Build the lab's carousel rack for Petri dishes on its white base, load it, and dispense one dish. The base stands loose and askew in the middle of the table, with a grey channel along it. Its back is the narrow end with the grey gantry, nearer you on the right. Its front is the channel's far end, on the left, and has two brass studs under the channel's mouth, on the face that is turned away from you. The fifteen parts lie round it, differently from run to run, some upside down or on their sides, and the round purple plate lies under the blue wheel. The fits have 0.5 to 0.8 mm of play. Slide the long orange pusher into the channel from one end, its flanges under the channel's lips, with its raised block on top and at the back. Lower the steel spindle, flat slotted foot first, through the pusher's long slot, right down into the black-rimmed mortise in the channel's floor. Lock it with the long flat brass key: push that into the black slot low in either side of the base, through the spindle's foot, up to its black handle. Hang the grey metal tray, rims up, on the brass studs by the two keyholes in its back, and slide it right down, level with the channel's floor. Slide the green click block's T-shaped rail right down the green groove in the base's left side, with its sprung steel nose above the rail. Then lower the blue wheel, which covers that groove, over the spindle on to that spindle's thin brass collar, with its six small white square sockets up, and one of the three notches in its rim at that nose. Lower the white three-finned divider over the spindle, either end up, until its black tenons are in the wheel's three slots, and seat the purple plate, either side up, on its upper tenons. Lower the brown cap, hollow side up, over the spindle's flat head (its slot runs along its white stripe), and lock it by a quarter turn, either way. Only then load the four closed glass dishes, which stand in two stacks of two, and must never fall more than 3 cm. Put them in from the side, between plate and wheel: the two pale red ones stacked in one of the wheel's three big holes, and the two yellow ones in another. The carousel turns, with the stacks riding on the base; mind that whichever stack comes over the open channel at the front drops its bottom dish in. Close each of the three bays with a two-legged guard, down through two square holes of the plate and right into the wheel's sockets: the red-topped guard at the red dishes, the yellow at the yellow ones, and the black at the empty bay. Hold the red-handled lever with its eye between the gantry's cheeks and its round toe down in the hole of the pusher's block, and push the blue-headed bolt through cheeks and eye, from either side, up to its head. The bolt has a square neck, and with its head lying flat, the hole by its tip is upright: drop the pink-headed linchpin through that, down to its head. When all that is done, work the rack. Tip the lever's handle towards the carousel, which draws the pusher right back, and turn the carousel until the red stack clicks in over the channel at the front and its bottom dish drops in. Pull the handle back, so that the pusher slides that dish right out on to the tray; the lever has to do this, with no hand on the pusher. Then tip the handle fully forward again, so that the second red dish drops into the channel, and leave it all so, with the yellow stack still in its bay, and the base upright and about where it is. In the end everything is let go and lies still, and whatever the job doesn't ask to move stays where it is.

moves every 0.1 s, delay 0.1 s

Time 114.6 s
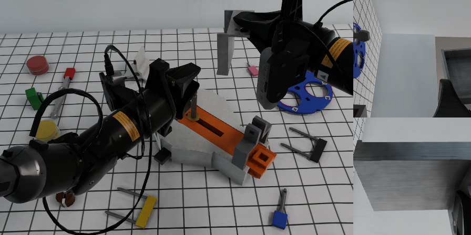C550 R519567355428512569491401508004 L505586346566502575497400505027

L510498501498504495500
L512497502498504495500
L510496502500503496500
L507496501501503497500
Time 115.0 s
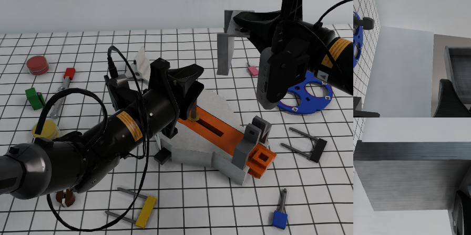C550 R519567355428512569491401508004 L506586347567502574493401510027

L506497500501502498500
L505496500501502499500
L505496500
L505496500502502499500
